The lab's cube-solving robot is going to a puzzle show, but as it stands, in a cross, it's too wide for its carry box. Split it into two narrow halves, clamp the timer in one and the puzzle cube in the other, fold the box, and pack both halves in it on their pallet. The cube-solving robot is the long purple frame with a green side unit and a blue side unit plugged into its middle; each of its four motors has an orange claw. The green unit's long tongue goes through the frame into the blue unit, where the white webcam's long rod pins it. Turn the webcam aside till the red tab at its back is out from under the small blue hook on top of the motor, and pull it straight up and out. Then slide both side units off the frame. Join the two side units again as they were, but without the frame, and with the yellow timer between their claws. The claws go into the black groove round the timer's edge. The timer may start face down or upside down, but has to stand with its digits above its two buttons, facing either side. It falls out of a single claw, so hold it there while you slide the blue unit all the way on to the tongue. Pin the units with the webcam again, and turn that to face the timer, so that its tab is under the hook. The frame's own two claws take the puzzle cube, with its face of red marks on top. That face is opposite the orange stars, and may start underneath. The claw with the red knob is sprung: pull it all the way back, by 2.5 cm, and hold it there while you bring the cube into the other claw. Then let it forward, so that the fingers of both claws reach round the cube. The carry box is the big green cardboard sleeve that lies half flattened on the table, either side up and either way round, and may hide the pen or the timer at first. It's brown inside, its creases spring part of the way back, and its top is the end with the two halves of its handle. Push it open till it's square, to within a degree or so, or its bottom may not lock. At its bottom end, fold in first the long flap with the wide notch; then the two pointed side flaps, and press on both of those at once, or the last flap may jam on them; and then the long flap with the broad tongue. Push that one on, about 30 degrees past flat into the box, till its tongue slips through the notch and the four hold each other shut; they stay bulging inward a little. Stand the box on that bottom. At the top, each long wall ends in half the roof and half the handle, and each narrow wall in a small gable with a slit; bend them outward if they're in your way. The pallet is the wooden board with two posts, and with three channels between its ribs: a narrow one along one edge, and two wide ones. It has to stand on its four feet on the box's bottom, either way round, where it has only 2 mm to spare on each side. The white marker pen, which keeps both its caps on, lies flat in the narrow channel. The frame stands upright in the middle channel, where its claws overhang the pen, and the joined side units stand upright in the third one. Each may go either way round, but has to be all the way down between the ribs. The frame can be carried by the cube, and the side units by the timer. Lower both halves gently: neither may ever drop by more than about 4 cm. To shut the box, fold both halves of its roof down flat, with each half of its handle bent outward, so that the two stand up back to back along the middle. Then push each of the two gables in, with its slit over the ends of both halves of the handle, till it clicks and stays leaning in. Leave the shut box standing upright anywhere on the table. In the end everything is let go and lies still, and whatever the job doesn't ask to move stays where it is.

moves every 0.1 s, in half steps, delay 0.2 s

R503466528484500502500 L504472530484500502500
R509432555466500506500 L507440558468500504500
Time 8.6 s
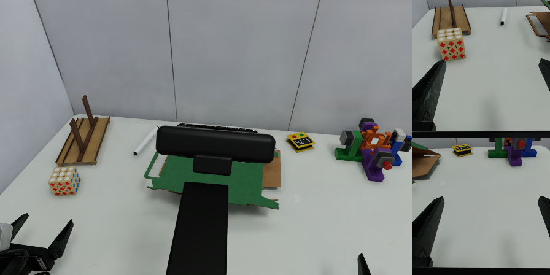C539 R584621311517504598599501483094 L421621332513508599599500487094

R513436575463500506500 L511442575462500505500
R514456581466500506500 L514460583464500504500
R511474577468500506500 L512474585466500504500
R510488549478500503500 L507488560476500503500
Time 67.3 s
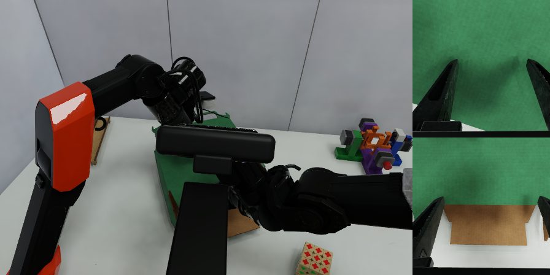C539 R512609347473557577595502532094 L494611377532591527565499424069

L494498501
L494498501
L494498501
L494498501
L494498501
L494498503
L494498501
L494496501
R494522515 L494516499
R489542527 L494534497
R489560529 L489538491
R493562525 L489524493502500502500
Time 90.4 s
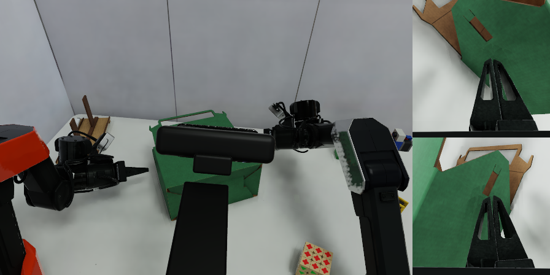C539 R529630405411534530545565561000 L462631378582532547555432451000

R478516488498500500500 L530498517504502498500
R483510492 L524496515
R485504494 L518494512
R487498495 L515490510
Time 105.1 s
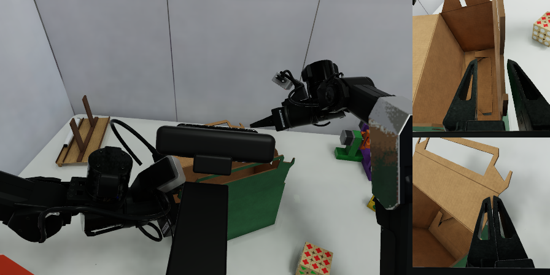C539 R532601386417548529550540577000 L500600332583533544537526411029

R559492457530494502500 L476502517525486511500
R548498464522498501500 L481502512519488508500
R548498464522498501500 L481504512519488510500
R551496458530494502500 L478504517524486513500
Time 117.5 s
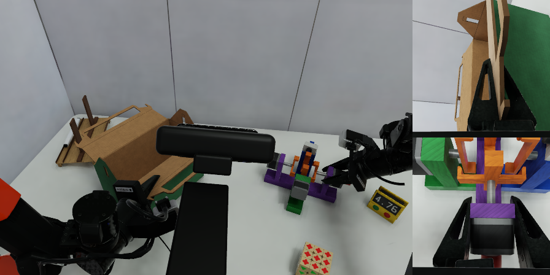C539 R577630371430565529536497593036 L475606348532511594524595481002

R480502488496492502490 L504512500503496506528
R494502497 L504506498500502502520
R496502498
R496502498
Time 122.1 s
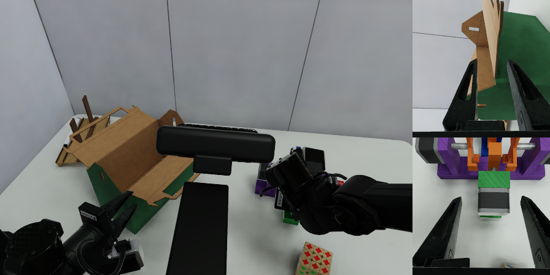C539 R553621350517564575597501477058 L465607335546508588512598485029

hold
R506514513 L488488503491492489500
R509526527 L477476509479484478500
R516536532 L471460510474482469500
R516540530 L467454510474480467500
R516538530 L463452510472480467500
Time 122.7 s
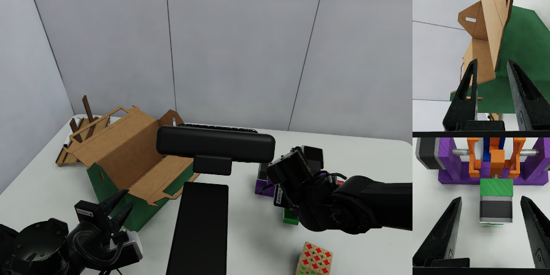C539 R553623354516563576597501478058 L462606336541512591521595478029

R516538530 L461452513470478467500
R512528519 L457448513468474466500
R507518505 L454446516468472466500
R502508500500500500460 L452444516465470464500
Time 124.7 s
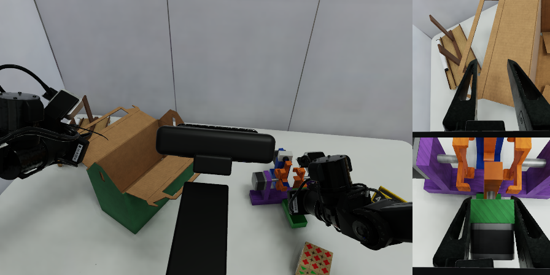C539 R556629357488563577599500515036 L432593371511542590588537471029

R501508488496476500490 L465518575493486491500
R501508488496484500490 L476518553493490493500
R499508490498484500490 L476518553493490493500
R499508490498478500490 L473518562493490491500
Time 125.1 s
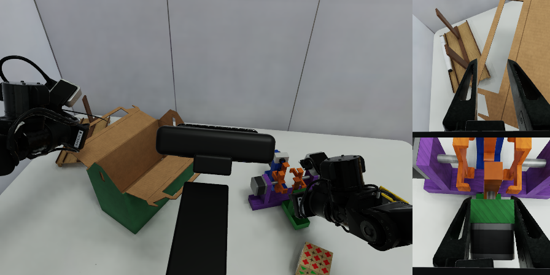C539 R557629356479563575596500528036 L427595381507545589592532476029

R499510488496474500490 L467520574491486491500
R501510490496484500490 L476522555491490493500
R503510492496486498490 L478522555493492493500
R501510492496480498490 L473520564493490491500
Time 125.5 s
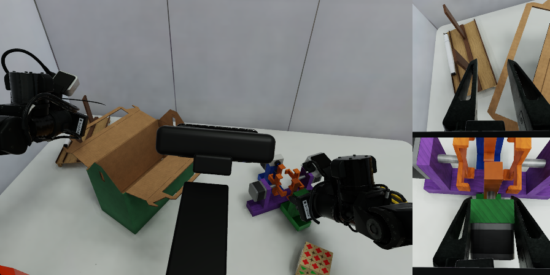C539 R556629355468562571591500541036 L422597392504548588595526482029

R501508492496476500490 L467522574491488489500
R499506494496484500490 L476522555491492493500
R500508496496484500490 L476526553491490493500
R497508494496480500490 L475524561493488491500
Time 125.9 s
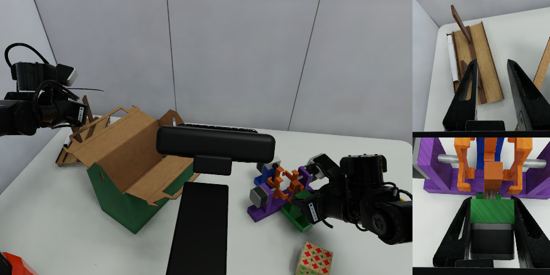C539 R557629354460563567585499552036 L418599403501551586597520488029

R495508495496478500490 L469526574493488489500
R498508496496484500490 L476526553491492493500
R495508495494486503490 L474528553491492491500
R495508495494482501490 L473526562493490489500
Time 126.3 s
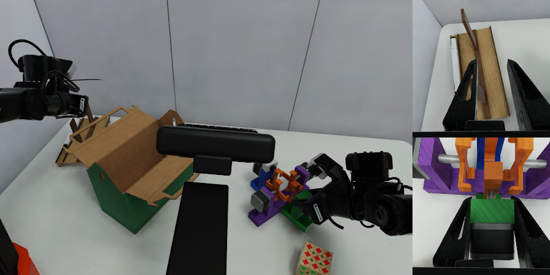C539 R557629354453563562578498562036 L413601414498553584599514494029

R493508495494480501490 L466526572493488489500
R495508495494486503490 L476530553491492493500
R493508495496486502490 L479526547493492493500
R493508495496484502490 L481524545493492491500
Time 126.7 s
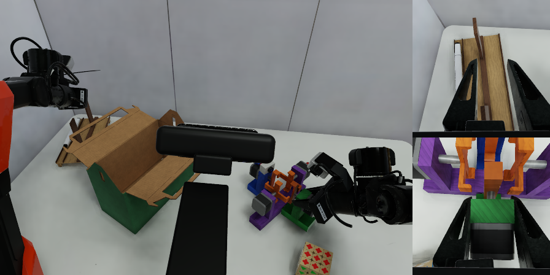C539 R557629354447563556571497570036 L408604424496557582600507500029

R493508495494486503490 L479518545495494493500
R493508495494488503490 L482522538493494495500
R493508493494488503490 L485520530493496495500
R493508493494490503490 L489516525496496497500
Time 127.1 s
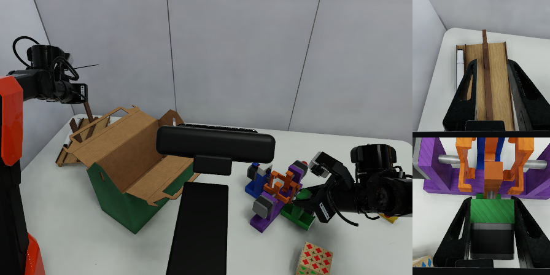C539 R556629354443563552565497576036 L405606432494559580600503505029

R495508493494492503490 L488514522498496496500
R495508493494492503490 L492512517
R491508493494480503490 L493510511
R489508493494466501490 L495508505
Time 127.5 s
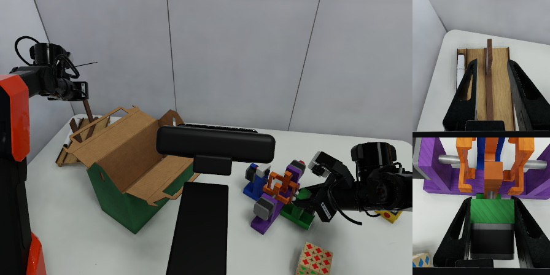C539 R556629354440563549561497579036 L403608436494561579600501507029

R487508495492462503490 L498506502
R490510497492462503490 L498506502
R490510499492462501490 L498506502
R488510499490464501490 L498506500
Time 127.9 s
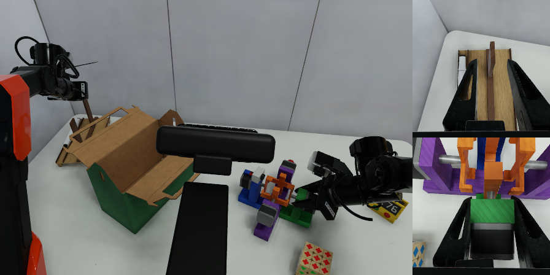C539 R555629354431564535541495591036 L403608437494561579600501507029

R492510497490480501490 L498506500
R494510497490494503490 L498506500
R495510495494498501490 L498504502
R495510495
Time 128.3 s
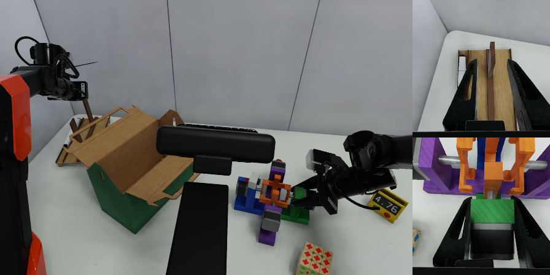C539 R554629355426564521524497597036 L403608437494561579600501507029

R497510492 L498504500
R495510493 L498506500
R495510495 L498506500
R497510494 L500506500
R497510494 L500504500
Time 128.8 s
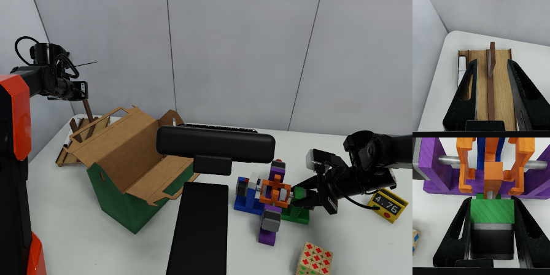C539 R553629355426564520524497597036 L403608437494561579600501508029

R495510493 L500504502
R495510495 L498504502
R495510495 L498504500
R497510492 L500506500
R495510493 L499518512498500498500
R495510493 L499532524
R497510494 L500546532
R497510492 L500550532496498498500
R495510493 L500548532
R495510493 L502544534
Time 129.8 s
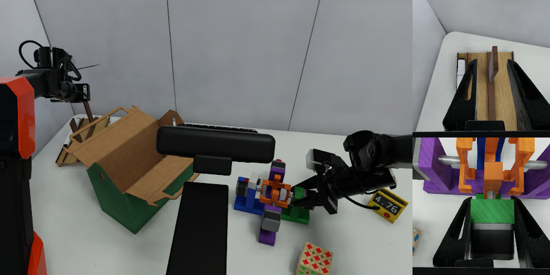C539 R553629355426564520524497597036 L402613441494562579600500508029

R497510492 L503532522
R495510495 L503520510
R495510495 L502508504500500498471
R497510492 L502502502500500498471
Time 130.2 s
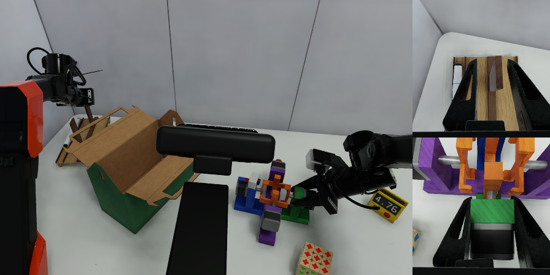C539 R553629355426564520524497597036 L402619445493563578600500509029

R495510493 L502502502500502500483
R495510493 L502502502500502500495
R497510492 L502502502500500500495
R497510492 L500504500500500500495
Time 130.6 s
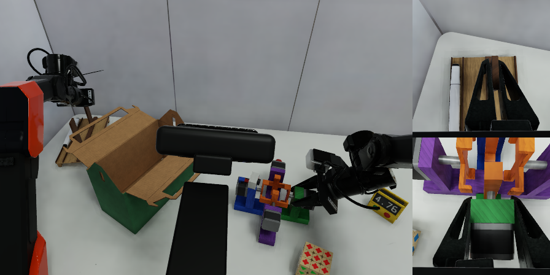C539 R553629355426564520524497597036 L402619445493562578600499509005

R495510495 L502504502
R495510495
R497510492 L501474494
R497510492 L500448486500502500495
R495510493 L498424466505512505495
R495510493 L497402454511520511495
R497510492 L491400439512522513495
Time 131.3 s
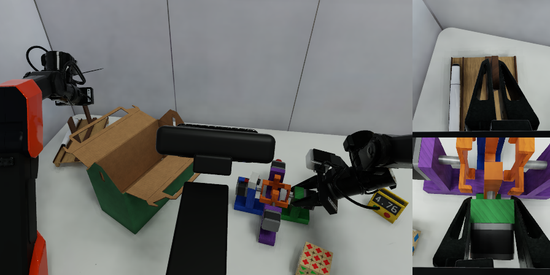C539 R553629355426564520524497597036 L402616443495564576600500507005

R497510494 L490404433512522513495
R495510495 L492406432511520511495
R495510493 L494406432509518511495
R497510492 L498408434509518511495
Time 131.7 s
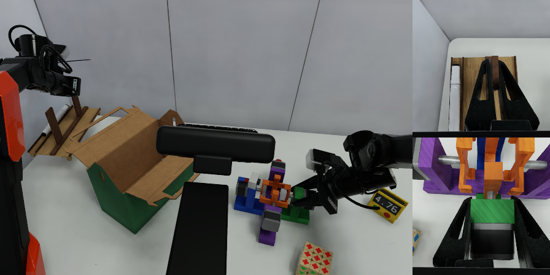C539 R553629355426564520524497597036 L402600432502560580599508491005

R497510492 L502404435511518509495
R495510495 L508408435509516507495
R495510495 L512412434507514507495
R495510493 L524418433507514505495
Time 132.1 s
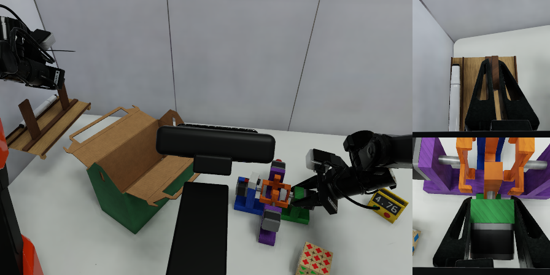C539 R553629355426564520524497597036 L402586420509558581597514479005

R497510492 L530420432508514503495
R497510494 L544426432508514499495
R495510495 L550432434508512499495
R495510493 L558446443506512499495
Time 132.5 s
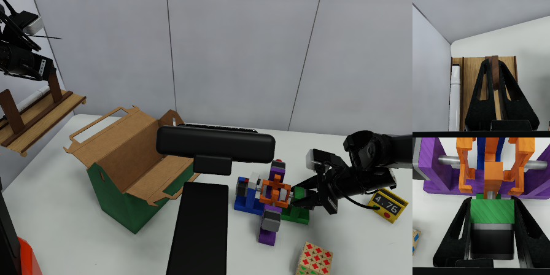C539 R553629355426564520524497597036 L407573407516557581594517470005

R497510492 L563454450506512497495
R497510494 L552464462504510498495
R495510493 L556472465503510496495
R495510493 L562474466503510496495
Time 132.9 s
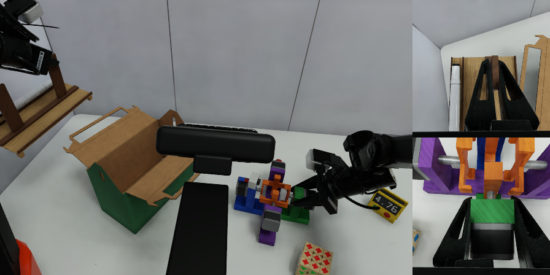C539 R553629355426564520524497597036 L417564397523555580592516463005

R497510492 L561478469503510496495
R497510494 L561482471502508496495
R495510495 L569484474501510494495
R495510493 L564488478499510494495
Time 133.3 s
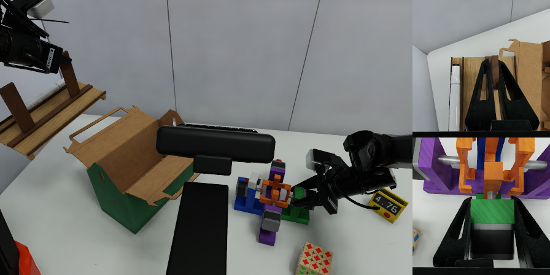C539 R553629355426564520524497597036 L427560391528554579590514459005

R495510493 L564492482502510496495
R495510493 L571496487502508496495
R497510494 L569496488499510494495
R497510494 L569498490499510494495
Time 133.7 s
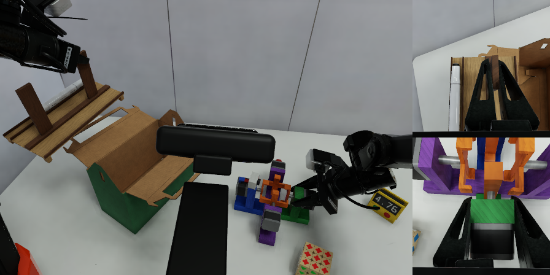C539 R553629355426564520524497597036 L439559388533553578589510455005

R497510494 L572502497499508494495
R497510494 L570504500499510494495
R495508495 L569512506497510494495
R497508494 L568514512497508494495
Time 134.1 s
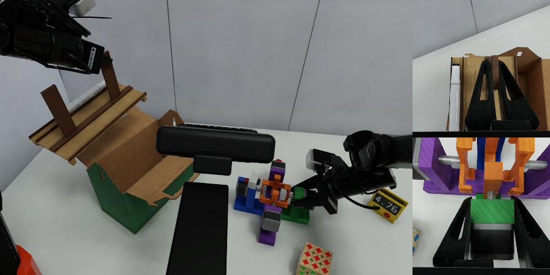C539 R553629355426564520524497597036 L452558385540552576587506450005

R497508494 L566514512496508497495
R497508494 L543510509496506498495
R497508494 L535508510498504496495
R497508494 L533506508
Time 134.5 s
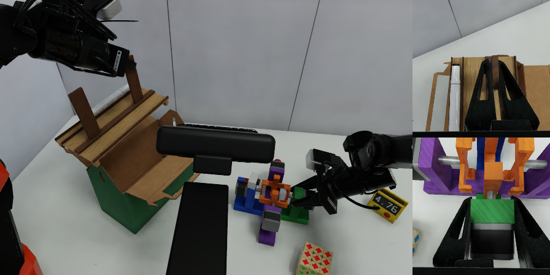C539 R553629355425564520524497597036 L463561387544553572584503446005

R497508494 L535504506500504498495
R497508494 L529506507
R497508494 L523506507500502498495
R497508494 L521504506
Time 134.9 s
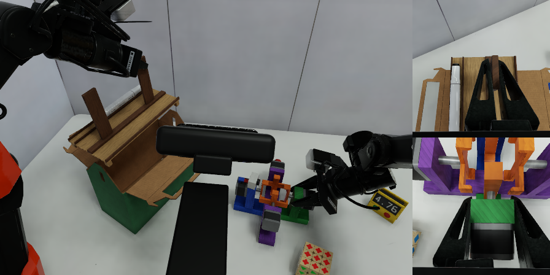C539 R553629355425564520524497597036 L469562387546553571583501445005

R497508494 L521502504500502496495
R497508494 L521504504
R497508494 L519502506500504498495
R497508494 L515500504
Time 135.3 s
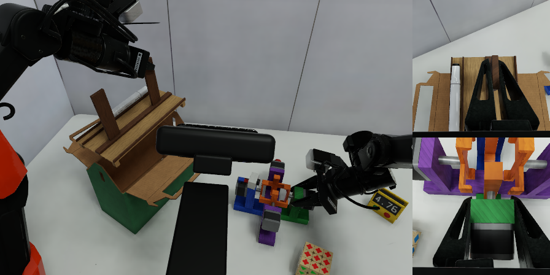C539 R553629355425564520524497597036 L472563388547553570583500444005

R497508494 L508500503
R497508494 L506500501
R497508494 L504500500
R497508494 L504500500
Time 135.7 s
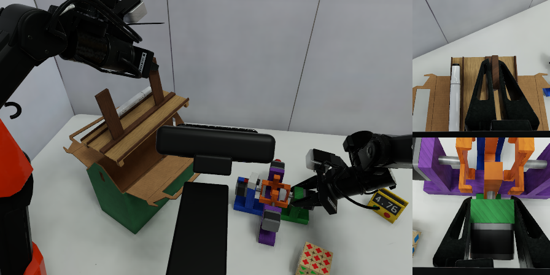C539 R553629355425564520524497597036 L474563389548553570583499444005

R497508494 L504498500
R497508494 L504496500
R497508494 L502496500
R497508494 L504498500
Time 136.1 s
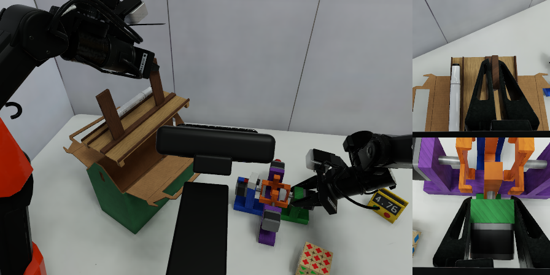C539 R553629355425564520524497597036 L474563389548553570583499444005

R497508494 L502496500
R497508494 L504496500
R497508494 L504498500
R497508494 L504498500
R497508494 L504496500
R497508494 L502496500
R497508494
R497508494
R497508494
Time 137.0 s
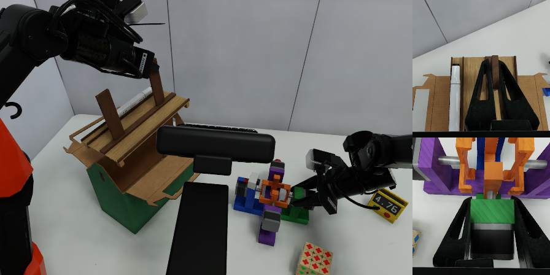C539 R553629355425564520524497597036 L474563389548553570583499444005

R497508494 L508518497
R497508494 L513538492502498502495
R497508494 L506550485
R497508494 L500544486
R497508494 L492522485
R497508494 L487506479
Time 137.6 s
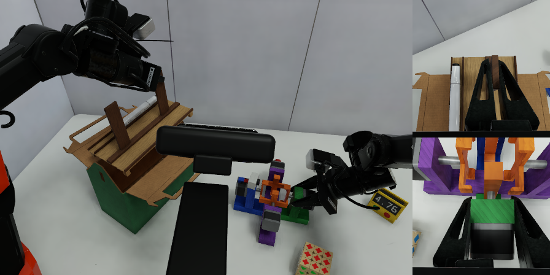C539 R553629355425564520524497597036 L476571388547553570583500444005

R497508494 L485496478
R497508494 L485494478
R497508494 L497506492496500502495
R497508494 L507518507489500507495
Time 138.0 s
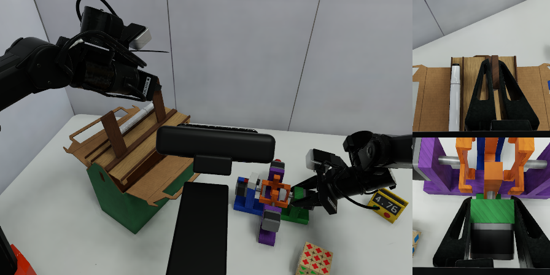C539 R553629355425564520524497597036 L474573385547553570583500444005

R497508494 L514526518487500508495
R497508494 L517534524487500508495
R497508494 L512534519491500505495
R497508494 L510532515
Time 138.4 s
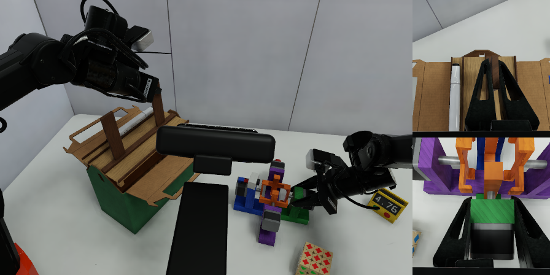C539 R553629355425564520524497597036 L475576386545559567583500444005

R497508494 L507534507
R497508494 L502536502
R497508494 L498542496498500502495
R497508494 L498544496
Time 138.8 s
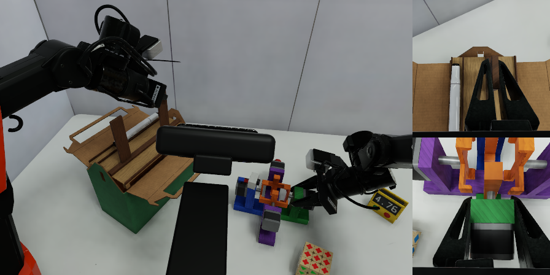C539 R553629355425564520524497597036 L477582389544562565583500444005

R497508494 L498558496
R497508494 L495582495
R497508494 L495562495
R497508494 L497552494
